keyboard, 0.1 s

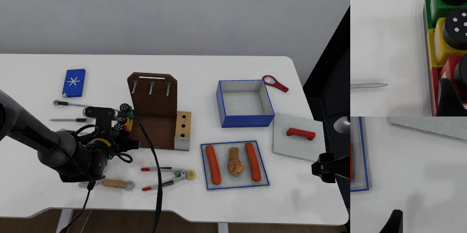R 347 478 188, 1 94 33, 100 0 -4, 87. L -156 572 327, 6 71 70, 100 0 -9, 32. Camera 634, 0 83 56, 100 0 0

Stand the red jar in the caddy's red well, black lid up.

L> f2 x32
